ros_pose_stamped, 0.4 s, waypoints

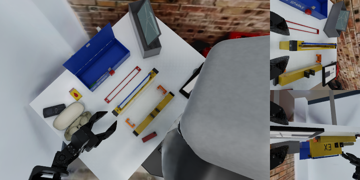R 2 -287 20, 86 48 -16, 17 1 98, 51. L 274 156 117, 0 -83 -56, -100 0 0, 51. Camera 183 100 854, 13 -14 -98, -72 -69 0
right_pose: {position: {x: 0.0022, y: -0.2872, z: 0.0205}, orientation: {x: 0.409, y: 0.641, z: 0.572, w: 0.307}}
right_gripper: {position: 0.0513}
left_pose: {position: {x: 0.2739, y: 0.1561, z: 0.1171}, orientation: {x: 0.624, y: -0.623, z: 0.333, w: 0.332}}
left_gripper: {position: 0.0510}

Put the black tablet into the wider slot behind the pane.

right_pose: {position: {x: 0.0100, y: -0.2879, z: 0.0252}, orientation: {x: 0.413, y: 0.640, z: 0.570, w: 0.309}}
right_gripper: {position: 0.0523}
left_pose: {position: {x: 0.2741, y: 0.1560, z: 0.1172}, orientation: {x: 0.624, y: -0.624, z: 0.333, w: 0.332}}
left_gripper: {position: 0.0525}
